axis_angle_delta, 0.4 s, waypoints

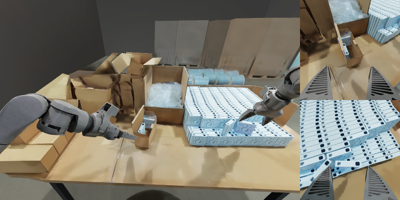R 424 -543 195, 38 -11 -92, -28 -96 0, 102. L 331 156 189, 56 -37 -74, -55 -83 0, 118. Base. Camera -118 24 649, 86 2 -51, 2 -100 0

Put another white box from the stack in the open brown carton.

right position: 1.0 -0.2 -2.4; gripper: 10.4
left position: 0.0 0.0 0.0
base: 0.0 0.0 0.0
